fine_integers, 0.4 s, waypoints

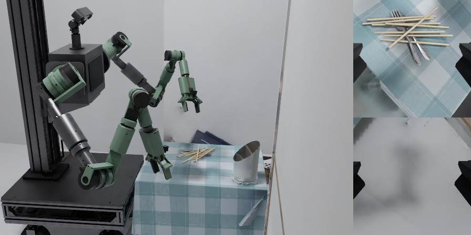R 408 -449 176, 27 1 -96, 61 -78 16, 75. L 475 225 198, 22 -54 -81, -68 -68 27, 75. Camera 599 -1777 901, -10 93 -34, 99 10 0
40841,-44862,17589,28617,10211,3986,7540,47451,22546,19825,24567,-9108,5787,7540

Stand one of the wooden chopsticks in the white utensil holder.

40784,-44896,17619,28615,10208,4013,7540,48856,22157,18155,25879,426,2014,7540
